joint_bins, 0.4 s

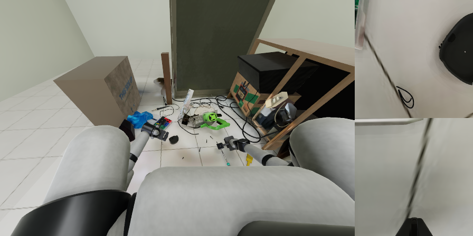R joints -5 39 -24 -72 -64 2 -37, 481 -365 21, 34 -15 -93, 93 23 30, 4. L joints 4 28 -14 -110 8 61 -16, 510 176 131, 44 -22 -87, -44 -90 0, 89. Torso joints 48. Base. Camera 63 58 771, 70 0 -71, 0 -100 0

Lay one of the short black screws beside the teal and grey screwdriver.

125 122 130 137 124 125 132 48 128 128 128 128 128 128 128 255 128 128 128 128
